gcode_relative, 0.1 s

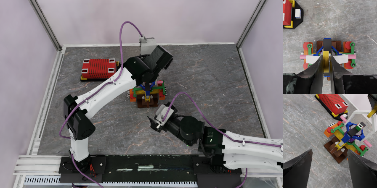R 164 -21 241, 67 73 -13, 73 -60 33, 60. L 359 6 261, 80 5 -59, 6 -100 0, 9. Camera -172 6 956, 50 3 -86, 1 -100 -3

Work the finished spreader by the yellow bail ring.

T1 G91 G1 X0.0 Y0.0 Z0.0 A0.0 B0.0 C0.0 S60.4
T2 G91 G1 X0.0 Y0.0 Z0.0 A0.0 B0.0 C0.0 S0.0
